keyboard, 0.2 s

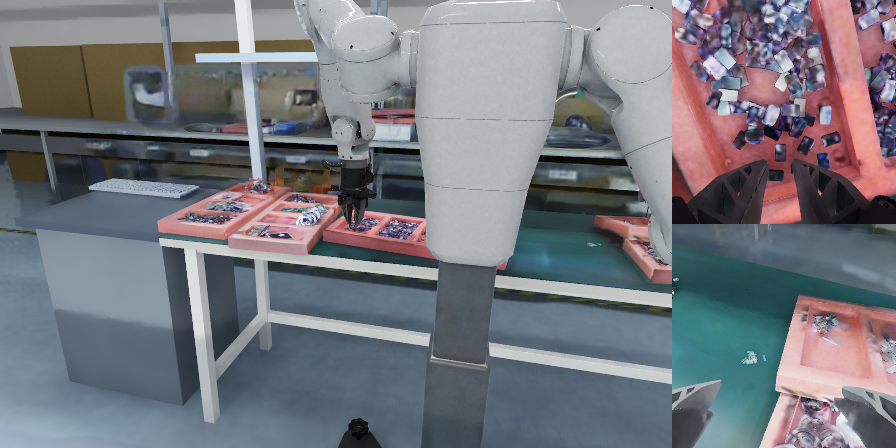R 752 297 1042, -6 61 79, 100 0 7, 79. L 43 416 1233, 0 100 0, 74 0 -67, 15. Camera 464, 0 32 95, 100 0 0

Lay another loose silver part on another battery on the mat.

L> f3 w1 x1
